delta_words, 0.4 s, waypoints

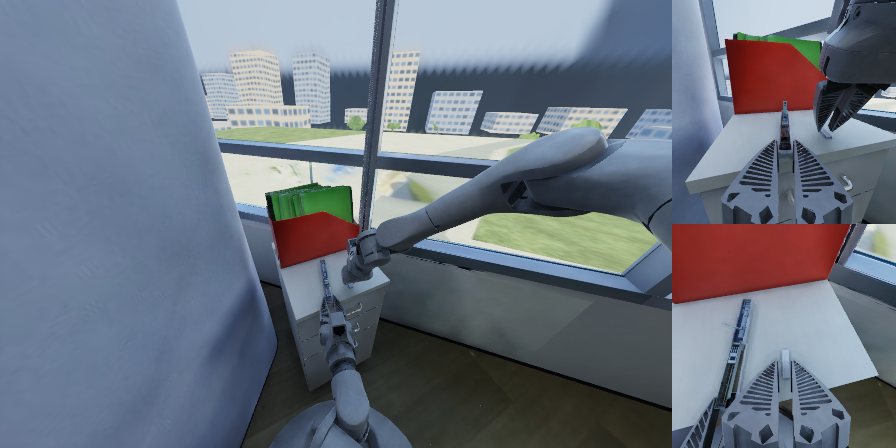R 57 609 525, -11 89 45, 97 0 23, 22. L -20 624 447, -18 20 96, 98 0 18, 26. Base. Camera 637, 0 54 84, 100 -1 0

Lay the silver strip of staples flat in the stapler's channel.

R right 3 down 1 ccw 1 open 1 L right 0 tipnear 1 close 11 B500500500
